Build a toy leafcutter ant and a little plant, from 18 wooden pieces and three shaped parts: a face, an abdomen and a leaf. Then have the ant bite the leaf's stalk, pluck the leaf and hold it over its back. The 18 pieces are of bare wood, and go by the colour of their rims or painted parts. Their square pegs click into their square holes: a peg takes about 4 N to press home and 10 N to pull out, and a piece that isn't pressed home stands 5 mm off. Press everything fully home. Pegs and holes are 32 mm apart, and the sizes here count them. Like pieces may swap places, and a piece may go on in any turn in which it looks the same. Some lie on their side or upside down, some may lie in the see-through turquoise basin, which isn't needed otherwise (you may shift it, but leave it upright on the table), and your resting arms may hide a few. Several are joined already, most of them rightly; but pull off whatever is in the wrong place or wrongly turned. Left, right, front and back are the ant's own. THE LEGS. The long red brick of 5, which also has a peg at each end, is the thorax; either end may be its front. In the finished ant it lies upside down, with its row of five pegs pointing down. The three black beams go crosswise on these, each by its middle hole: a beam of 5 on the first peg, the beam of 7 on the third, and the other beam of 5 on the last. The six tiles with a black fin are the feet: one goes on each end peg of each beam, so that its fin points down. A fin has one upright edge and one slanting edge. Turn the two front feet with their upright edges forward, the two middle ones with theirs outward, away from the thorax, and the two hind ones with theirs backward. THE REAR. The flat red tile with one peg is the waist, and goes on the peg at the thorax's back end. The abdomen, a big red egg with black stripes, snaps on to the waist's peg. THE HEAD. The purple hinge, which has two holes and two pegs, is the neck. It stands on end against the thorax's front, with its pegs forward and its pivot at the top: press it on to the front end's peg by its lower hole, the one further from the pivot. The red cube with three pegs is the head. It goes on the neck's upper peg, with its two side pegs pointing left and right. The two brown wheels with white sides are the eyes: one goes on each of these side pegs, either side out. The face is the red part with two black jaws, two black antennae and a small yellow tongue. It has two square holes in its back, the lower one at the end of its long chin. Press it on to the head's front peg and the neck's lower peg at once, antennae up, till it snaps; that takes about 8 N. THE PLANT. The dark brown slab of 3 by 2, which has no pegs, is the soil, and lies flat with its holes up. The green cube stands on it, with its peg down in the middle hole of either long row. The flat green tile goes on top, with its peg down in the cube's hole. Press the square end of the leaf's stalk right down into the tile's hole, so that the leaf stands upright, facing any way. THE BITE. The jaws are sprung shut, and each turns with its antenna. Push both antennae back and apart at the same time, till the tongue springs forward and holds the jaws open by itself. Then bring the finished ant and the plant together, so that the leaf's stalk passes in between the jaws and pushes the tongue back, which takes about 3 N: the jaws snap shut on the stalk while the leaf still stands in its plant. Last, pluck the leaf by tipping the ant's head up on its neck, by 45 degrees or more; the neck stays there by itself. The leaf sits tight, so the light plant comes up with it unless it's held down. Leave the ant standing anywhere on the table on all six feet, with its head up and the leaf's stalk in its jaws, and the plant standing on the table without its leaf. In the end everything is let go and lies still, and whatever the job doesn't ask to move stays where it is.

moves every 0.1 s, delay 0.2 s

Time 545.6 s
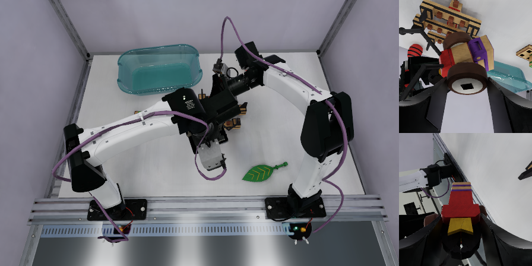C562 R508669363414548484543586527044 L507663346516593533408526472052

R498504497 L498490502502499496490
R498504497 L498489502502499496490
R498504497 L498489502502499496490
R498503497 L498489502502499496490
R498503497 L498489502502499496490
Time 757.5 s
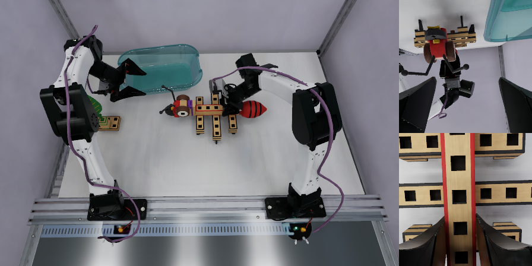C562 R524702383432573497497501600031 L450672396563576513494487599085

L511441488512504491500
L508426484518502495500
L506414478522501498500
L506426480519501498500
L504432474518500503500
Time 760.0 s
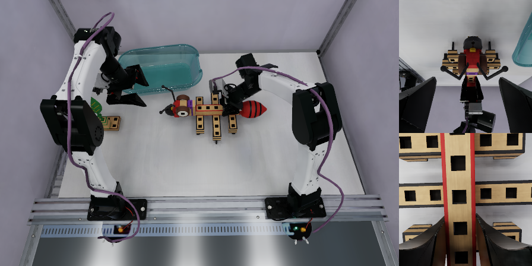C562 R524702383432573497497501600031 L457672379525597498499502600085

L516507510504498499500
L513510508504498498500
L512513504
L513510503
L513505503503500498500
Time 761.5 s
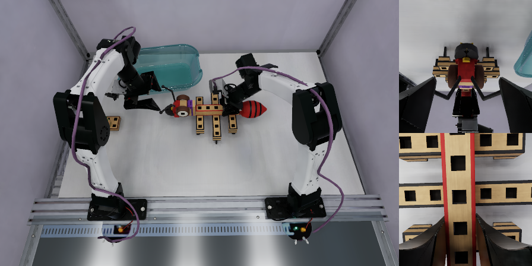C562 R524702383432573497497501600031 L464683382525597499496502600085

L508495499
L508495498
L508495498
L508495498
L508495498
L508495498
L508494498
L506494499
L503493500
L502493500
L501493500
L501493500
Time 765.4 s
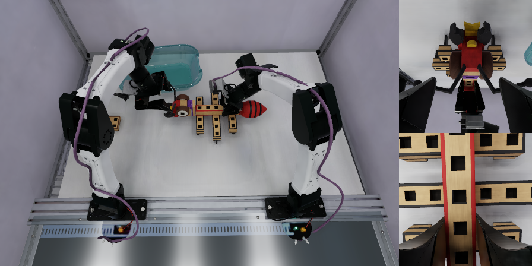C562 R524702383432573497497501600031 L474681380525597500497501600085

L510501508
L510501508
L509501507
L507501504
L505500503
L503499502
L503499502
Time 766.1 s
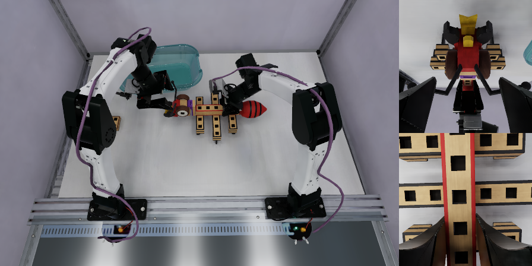C562 R524702383432573497497501600031 L476681382526596500498501600085

L502499501
L502499501
L502499501
L502499501
L502499501
L502499501
L502499501
L502500501
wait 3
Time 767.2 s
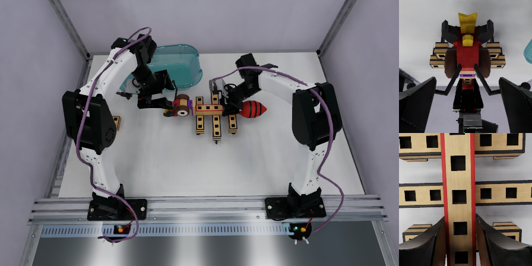C562 R524702383432573497497501600031 L476681382528596500498501600085

hold
L492501500
L485501499
L484501499
L482501498
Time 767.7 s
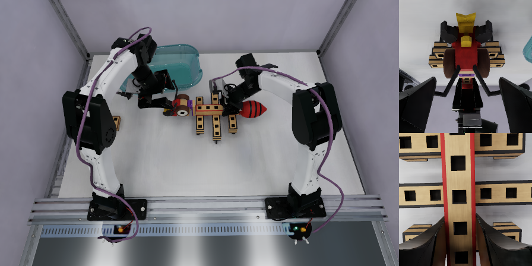C562 R524702383432573497497501600031 L476681383528596501497500600085

L481502497499501502500
L481502496
L479503495499501503500
L478503494499501503500
L477503494499501504500
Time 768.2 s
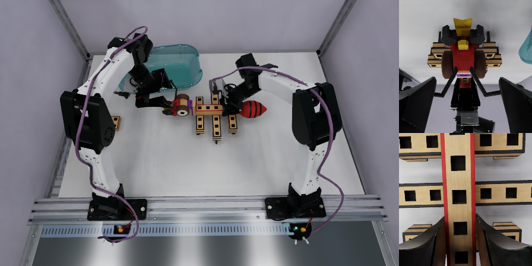C562 R524702383432573497497501600031 L474680384530596501497500600085

L477504493499501504500
L480504491498502504500
L482504490498502504500
L484504490498502504500
L485504490498501504500
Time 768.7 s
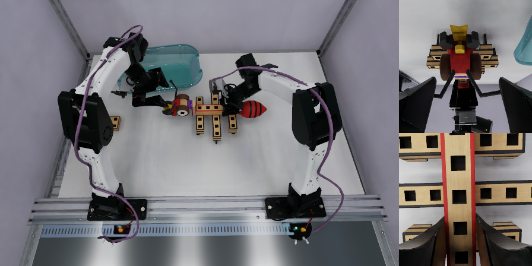C562 R524702383432573497497501600031 L471680385530595502497499600085

L485504490498501504500
L485504490498501504500
L485504490497501504500
L485504490498501504500
L485504490497501504500
L485504490497500504500
L485504490497500504500
L485504490497500504500
L485504490497500504500
L485504490497500504500
L486503490498501504500
L489502491499501504500
L493499493500501503500
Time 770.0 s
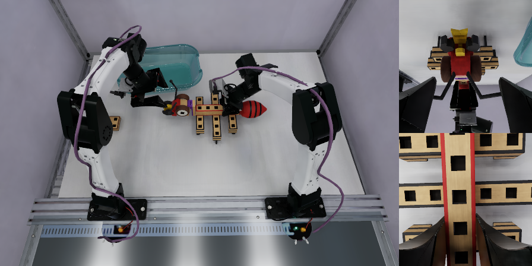C562 R524702383432573497497501600031 L469682384529596501497500600085

L495497495
L496497496
L496497496
L496497497
L496498497
L496497497
L496498497
L496497497
L496487497
L496477497
L510469497501501502460
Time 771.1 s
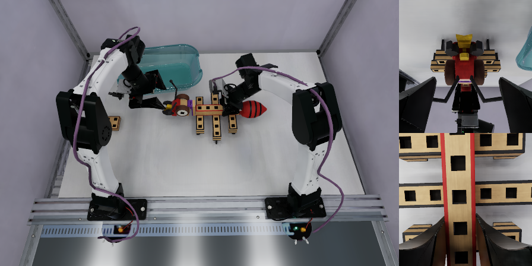C562 R524702383432573497497501600031 L469682383528596500497501600085

L524464500502501502460
L534476499501500502460
L538491496498500502460
L532504497495498503464
L524507501496496503480
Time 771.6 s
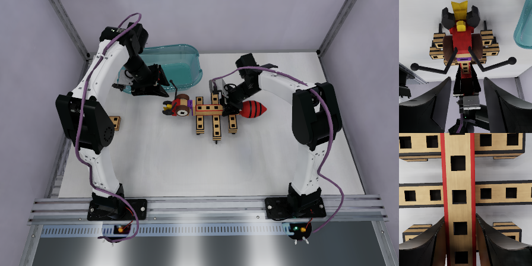C562 R524702383432573497497501600031 L478670382529596502502497600017

L519504504498496503500
L511506505499496503500
L507508506500497502500
L504512506500497502500
L502515505499497502500
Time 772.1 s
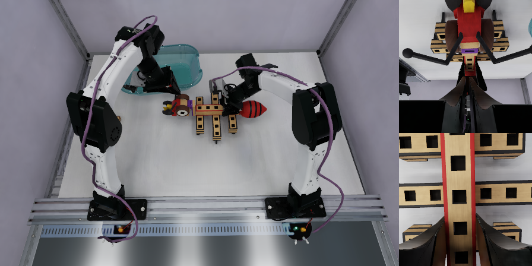C562 R524702383432573497497501600031 L483671381528596500500500600005

L502518504499497503500
L502517504500498502500
L502514504
L502510504
L502505504
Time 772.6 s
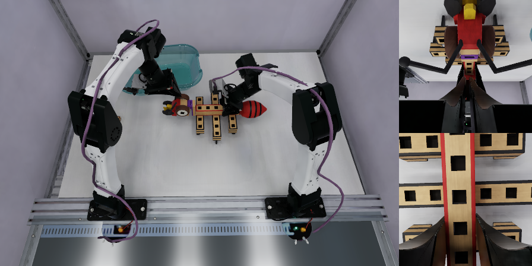C562 R524702383432573497497501600031 L483676381528596499499501600005

L502502504
L502502503
L501502502
L501502501
L501502500
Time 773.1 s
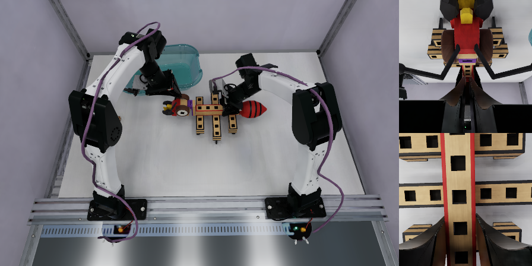C562 R524702383432573497497501600031 L483676382528596500499500600005

L501502500
L501502500
L501502500
L501502500
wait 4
L500510500
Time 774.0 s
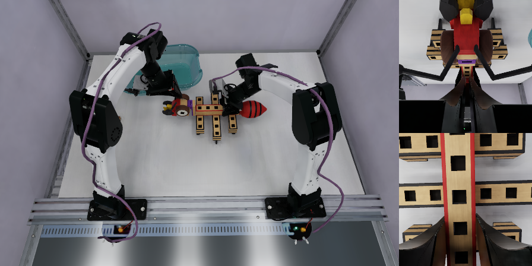C562 R524702383432573497497501600031 L484677382527596501498500600005

L500520500
L500524500
L501518503
L500515504502500501500
L497517502501500503500
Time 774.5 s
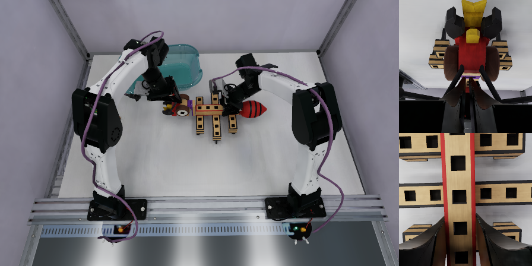C562 R524702383432573497497501600031 L483685381525597497498504600005

L496513500
L498509500
L498508500
L498508500
L500493501500500500500
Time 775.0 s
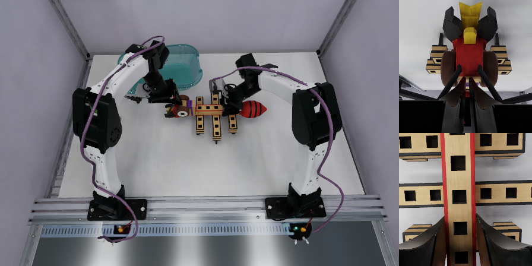C562 R524702383432573497497501600031 L483687382525597499498502600005

L503477503502500498500
L503457502
L503439503
L502449501
L499474495497500500500
L498500490492501502500
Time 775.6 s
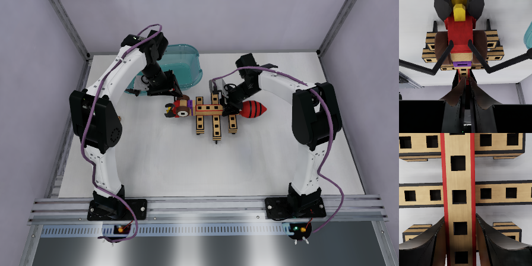C562 R524702383432573497497501600031 L485672385528596507497493600005

L498506492493501502500
L500502497496500501500
L501497499
L502496500
L502496501
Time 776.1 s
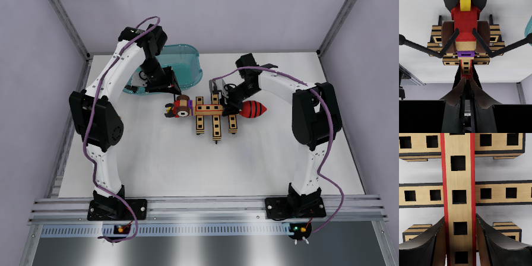C562 R524702383432573497497501600031 L483673383525597501497499600005

L502496501
L501496501
L501496501
L501496501
L501496501
L501496501
L501495501
L501496501
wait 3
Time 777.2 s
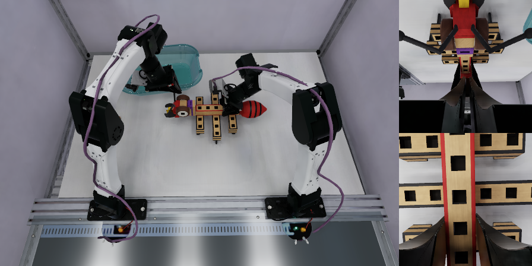C562 R524702383432573497497501600031 L484671383525597502497499600005

hold
hold
hold
hold
L488483499502501498506
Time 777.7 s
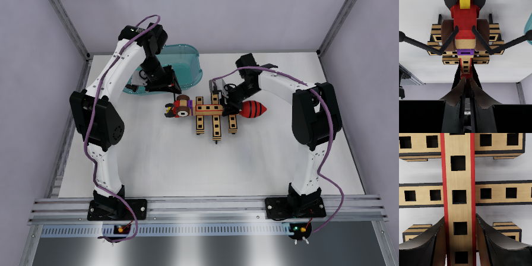C562 R524702383432573497497501600031 L484672383525597501497500600005

L474466497505501497506
L473446498511501494540
L476433497517501492536
L484425493522504490532
L490422490526506489508
L487436491526509491505
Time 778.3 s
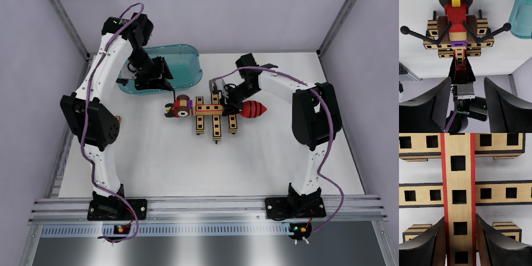C562 R524702383432573497497501600031 L476658384530595511495490599047

L481450496526509493500
L475468502527512497500
L472483505527514500500
L469493505528515503500
L468495506529516505500
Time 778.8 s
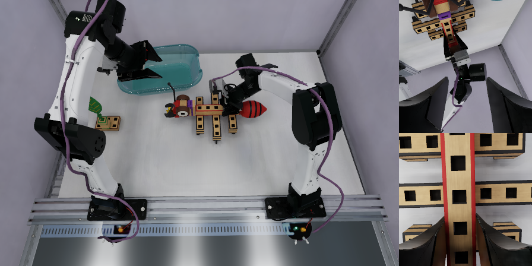C562 R524702383432573497497501600031 L469641381539586532501465593051

L468495505531517507500
L468493505533517508500
L469495503533517510500
L469497502532516512500
L470498501532515514500
